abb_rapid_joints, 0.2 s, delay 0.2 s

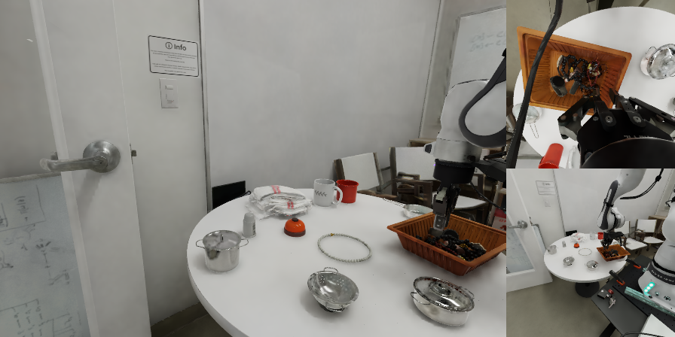R joints -10 20 -5 -145 10 166 -13, 434 -126 111, 1 1 -100, 20 98 1, 25. Camera 430 639 403, 61 -75 -25, -78 -63 1
MoveAbsJ [-9.8,19.9,-5.1,-145.3,10.5,165.5,-12.8], vmax, fine, tool0;
g_MoveTo 25.1;

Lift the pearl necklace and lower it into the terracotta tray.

MoveAbsJ [-4.6,28.2,-7.4,-129.9,10.1,157.9,-1.1], vmax, fine, tool0;
g_MoveTo 25.9;
